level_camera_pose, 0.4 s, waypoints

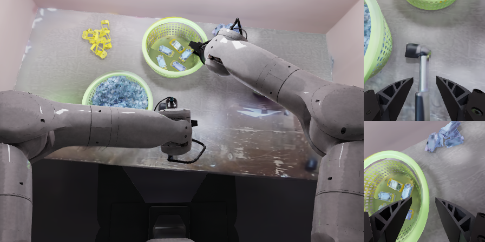R 113 786 454, -7 88 48, 90 27 -36, 43. L 4 824 231, -3 94 34, 100 0 7, 52. Camera 869, 4 96 27, 100 -4 0
R528696363493588548590527464043 L501706308497594534600500507052

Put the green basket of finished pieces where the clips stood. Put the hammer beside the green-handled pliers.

R528702366493588548590526465043 L501712307497594534600500507053
